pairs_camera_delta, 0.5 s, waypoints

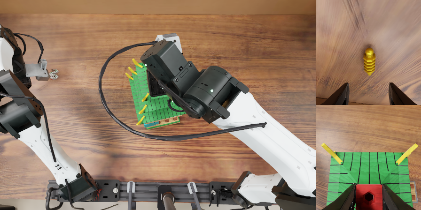R 8 -86 597, -23 -34 91, 97 -19 18, 24. L -503 -65 848, -31 50 80, 46 82 -34, 40. Camera 837, -1 -36 -93

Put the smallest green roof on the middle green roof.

R: position x=-8 y=-2 z=+8 rotation rx=-3.9 ry=+5.6 rz=-1.8 grip=-24 | L: position x=+0 y=+0 z=+0 grip=+1
